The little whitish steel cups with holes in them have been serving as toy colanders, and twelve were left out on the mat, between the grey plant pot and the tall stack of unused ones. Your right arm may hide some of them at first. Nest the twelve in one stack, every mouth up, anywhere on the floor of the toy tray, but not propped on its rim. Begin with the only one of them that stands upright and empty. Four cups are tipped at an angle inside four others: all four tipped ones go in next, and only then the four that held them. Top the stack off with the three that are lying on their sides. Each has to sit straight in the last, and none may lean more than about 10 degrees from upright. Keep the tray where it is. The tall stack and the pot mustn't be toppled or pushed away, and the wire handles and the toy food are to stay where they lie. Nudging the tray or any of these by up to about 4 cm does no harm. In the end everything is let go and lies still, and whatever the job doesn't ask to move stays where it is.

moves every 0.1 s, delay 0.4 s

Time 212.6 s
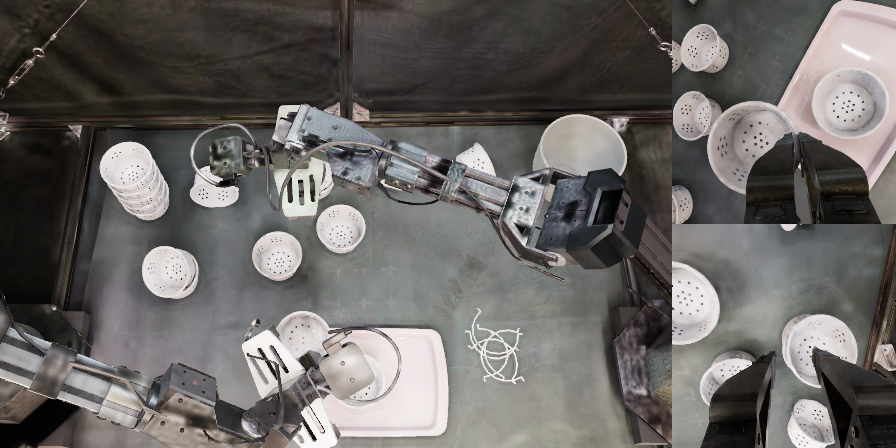C567 R480717358491597521496479598026 L489714293532579552552532420001

R499495500
R499498500
hold
hold
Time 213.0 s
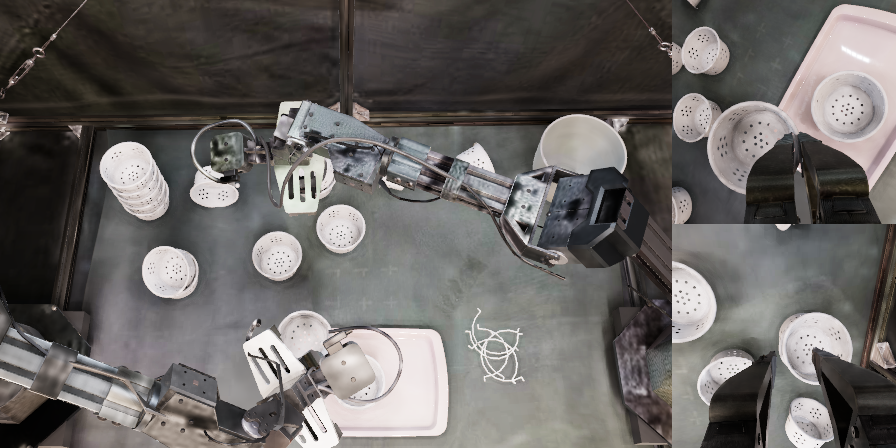C567 R480716359490597521496478598026 L490713293533578553552531421001

R501510500 L507500497
R502519501 L515500493499500499500
R506528502 L523500489
R508532502 L528501486499501498500
R508528502 L530501483499501498500
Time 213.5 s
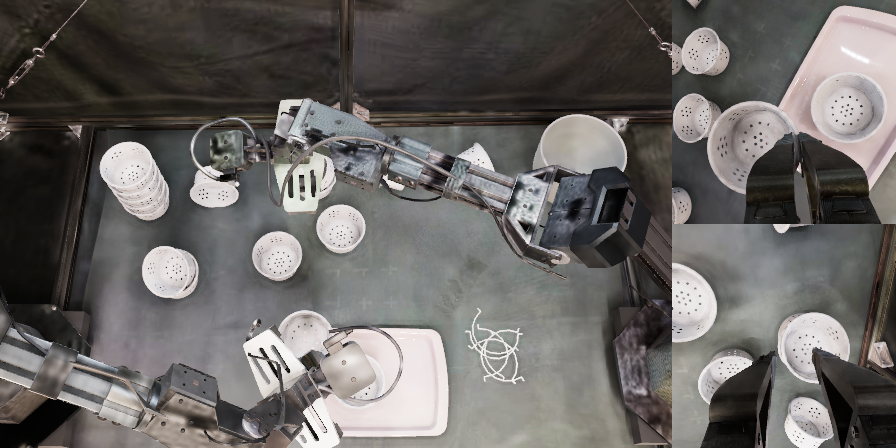C567 R479715359489597522497478597026 L490713293533578553552531421001

R507524502 L530502482499501498500
R505515501 L524504484
R503508500 L517507486
R503505499499501499495 L509509489
